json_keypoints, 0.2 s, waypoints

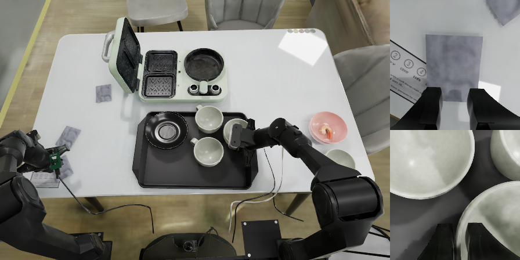R 330 -146 72, 19 47 -86, 98 -18 12, 8. L 270 470 60, 5 4 -100, 53 -85 0, 20. Camera 7 -13 856, 44 1 -90, -1 -100 -1
{"right": {"points": [306.7, -201.6, 176.1, 315.9, -143.1, 70.7, 343.5, -148.2, 74.1]}, "left": {"points": [263.9, 465.7, 179.2, 281.1, 453.4, 59.4, 259.8, 487.4, 59.6]}}

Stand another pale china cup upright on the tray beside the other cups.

{"right": {"points": [305.6, -201.3, 164.0, 317.2, -144.2, 58.6, 336.8, -147.5, 60.8]}, "left": {"points": [264.0, 465.7, 179.3, 281.0, 453.5, 59.5, 259.9, 487.4, 59.7]}}
